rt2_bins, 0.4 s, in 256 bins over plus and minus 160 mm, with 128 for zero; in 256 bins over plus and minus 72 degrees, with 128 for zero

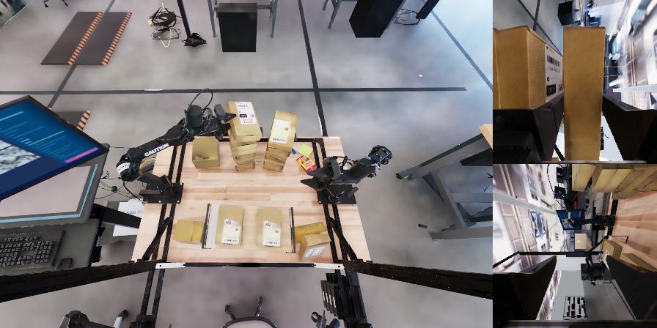R -45 -222 391, -1 100 -1, 0 -1 -100, 79. L 239 73 385, 45 -87 -21, 5 -21 98, 48. Camera -302 8 1051, 43 1 -90, 0 -100 -1

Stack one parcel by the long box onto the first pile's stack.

0 92 120 101 107 101 153 1 128 133 111 128 129 124 142
